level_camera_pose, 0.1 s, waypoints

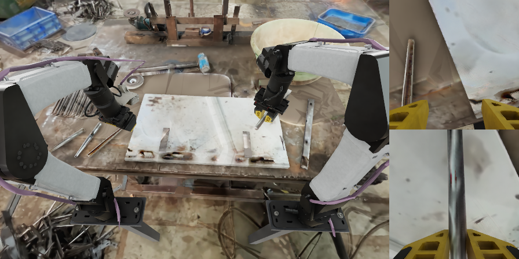R 224 529 416, -2 100 -2, 77 0 -63, 14. L -260 520 385, 5 100 6, 92 -2 -39, 46. Camera 607, -3 82 57, 100 3 0
R556632354498600498577500437014 L435630346505600506592498461046

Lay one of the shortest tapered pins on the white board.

R544632351499600500593501463000 L428629348504600504587499450046
